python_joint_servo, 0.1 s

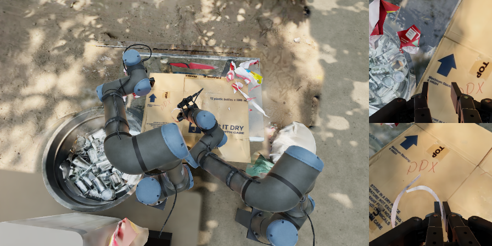R joints -25 -120 -105 -11 85 7, 451 282 101, 33 47 -82, 82 -57 0, 6. L joints -52 -102 -107 -63 90 -1, 496 515 123, -2 -3 -100, 61 -79 1, 32. Camera 53 148 1246, 28 9 -96, 29 -96 0
right.servo_j([-0.444, -2.091, -1.825, -0.192, 1.480, 0.116])
right.gripper.move(0.006)
left.servo_j([-0.915, -1.785, -1.867, -1.094, 1.564, -0.017])
left.gripper.move(0.032)

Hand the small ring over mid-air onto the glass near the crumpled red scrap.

right.gripper.move(0.000)
left.servo_j([-0.948, -1.779, -1.859, -1.279, 1.501, -0.113])
